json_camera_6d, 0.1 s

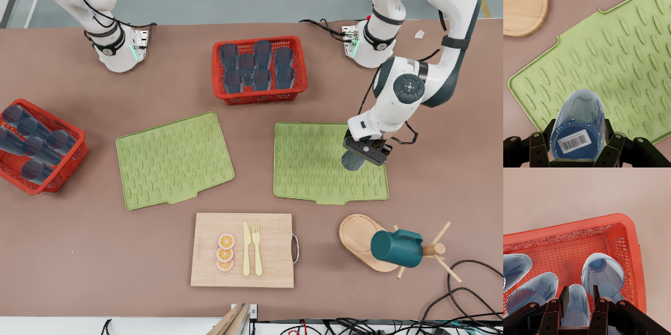R -862 -112 993, 3 33 94, -79 -57 23, 36. L 358 -52 997, 2 36 93, -83 -51 21, 66. Camera 1040, -3 -35 -93
{"right": {"position": [-0.862, -0.112, 0.993], "rotation": [-0.616, 0.750, -0.243, -0.787, -0.572, 0.230], "gripper": 0.036}, "left": {"position": [0.358, -0.052, 0.997], "rotation": [-0.552, 0.782, -0.290, -0.834, -0.509, 0.213], "gripper": 0.066}}

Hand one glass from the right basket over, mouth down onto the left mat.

{"right": {"position": [-0.867, -0.108, 0.992], "rotation": [-0.618, 0.741, -0.263, -0.786, -0.567, 0.246], "gripper": 0.036}, "left": {"position": [0.371, -0.061, 1.003], "rotation": [-0.537, 0.797, -0.278, -0.843, -0.493, 0.215], "gripper": 0.025}}
